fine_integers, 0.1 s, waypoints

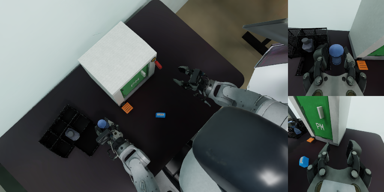R 381 -220 163, 94 34 -10, 34 -94 0, 55. L 465 193 138, 98 -2 -19, 0 -100 8, 45. Camera 253 126 1334, 14 -13 -98, -70 -71 0
38079,-22013,16267,-21371,-3686,-19379,5450,46527,19346,13810,23755,776,19516,4461

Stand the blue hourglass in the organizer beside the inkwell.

38076,-22007,16242,-21365,-3691,-19391,5487,47630,23259,14257,24638,1639,20074,3839
